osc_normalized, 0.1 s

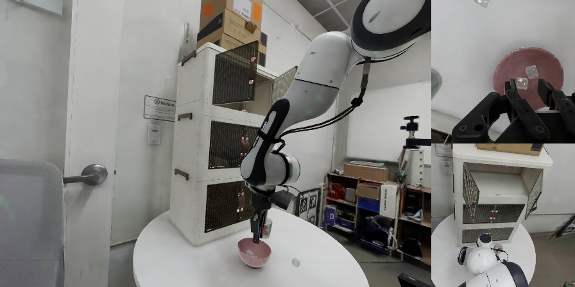R 556 61 96, 2 1 -100, -41 91 0, 38. Camera 148 564 442, 82 -57 -2, -57 -82 7

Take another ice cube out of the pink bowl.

[0.010, 0.012, -0.005, 0.002, 0.000, -0.015, 0.15]
